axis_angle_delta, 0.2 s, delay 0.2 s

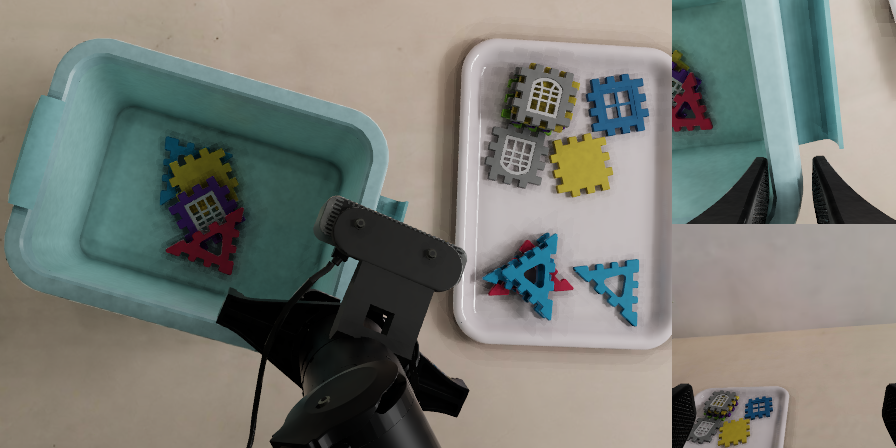R 188 -281 225, 99 11 -12, 9 -99 -12, 100. L 227 61 114, 20 2 -98, -35 -93 -9, 23. Camera 264 103 729, 5 -6 -100, 3 -100 7

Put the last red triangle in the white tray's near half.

right position: 0.0 0.0 0.0; rotation: -0.79 -0.59 -0.15 0.1
left position: 0.0 -0.1 0.0; rotation: -0.09 0.83 -0.55 0.3; gripper: 7.6
